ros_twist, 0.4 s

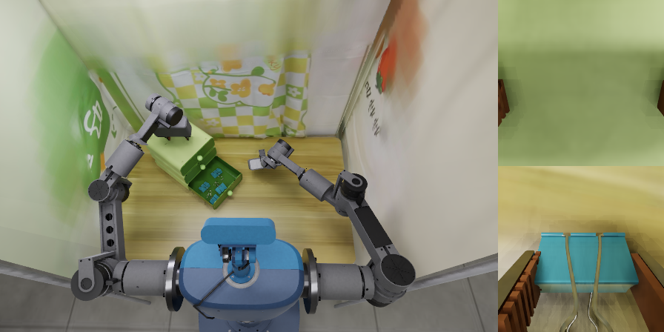R 560 -59 18, 49 9 -87, 19 -98 1, 38. L 547 280 235, 21 0 -98, 1 -100 0, 68. Camera -116 -37 1232, 47 3 -88, 2 -100 -2

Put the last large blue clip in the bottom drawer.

right_twist: {linear: {x: -0.060, y: 0.088, z: 0.155}, angular: {x: 0.04, y: 0.01, z: 0.48}}
right_gripper: {position: 0.023}
left_twist: {linear: {x: 0.000, y: 0.000, z: 0.000}, angular: {x: 0.00, y: 0.00, z: 0.00}}
left_gripper: {position: 0.068}
